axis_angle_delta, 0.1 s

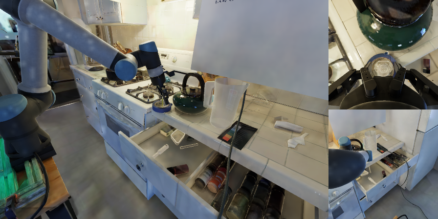R 585 -289 246, 27 -14 -95, -48 -88 0, 63. Camera 65 -762 570, 65 59 -48, 68 -73 2

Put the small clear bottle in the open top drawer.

rotation: -0.71 -0.70 0.07 0.1; gripper: 2.3
